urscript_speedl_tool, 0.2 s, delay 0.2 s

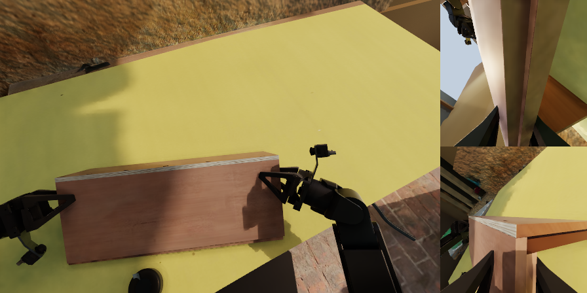R 109 428 171, -86 18 47, 44 72 53, 39. L -329 431 117, 86 23 45, -44 78 45, 31. Base. Camera 520, 0 87 50, 100 0 0

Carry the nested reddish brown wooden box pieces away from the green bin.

speedl(in_tool([0.052, -0.037, -0.020, 0.00, 0.00, 0.00]), a=5) # right
rq_move(255) # right
speedl(in_tool([-0.043, -0.048, 0.000, 0.00, 0.00, 0.00]), a=5) # left
rq_move(255) # left
set_base([0.000, 0.000, 0.00])
